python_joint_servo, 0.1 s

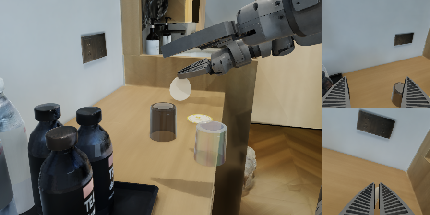R joints -68 -29 -14 -119 6 -25 1, 565 -131 105, 87 31 -39, 42 -87 25, 9. L joints 129 -4 -8 -164 -4 18 -7, 337 256 254, 93 -1 -38, -2 -100 -1, 119. Camera 93 707 316, 52 -79 -33, -83 -56 0
right.servo_j([-1.195, -0.513, -0.252, -2.069, 0.113, -0.430, 0.026])
right.gripper.move(0.009)
left.servo_j([2.243, -0.065, -0.147, -2.868, -0.076, 0.310, -0.118])
left.gripper.move(0.119)

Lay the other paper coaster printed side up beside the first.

right.servo_j([-1.135, -0.680, -0.384, -2.075, -0.151, -0.424, 0.029])
right.gripper.move(0.000)
